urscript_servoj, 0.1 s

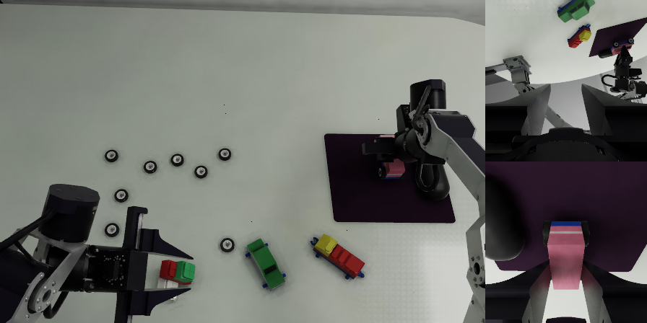R joints 1 124 90 -36 -1 -2, 486 -278 54, 35 3 -94, -7 100 1, 31. L joints -19 57 53 -53 44 64, 174 102 240, 14 -79 -60, 97 -1 23, 39. Camera 23 16 885, 46 2 -89, 5 -100 1
servoj([0.0108, 2.1616, 1.5718, -0.6240, -0.0244, -0.0410]) # right
rq_move(165) # right
servoj([-0.3356, 0.9955, 0.9207, -0.9240, 0.7670, 1.1204]) # left
rq_move(142) # left

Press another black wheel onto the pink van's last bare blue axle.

servoj([0.0100, 2.1608, 1.5642, -0.6233, -0.0164, -0.0389]) # right
rq_move(207) # right
rq_move(143) # left
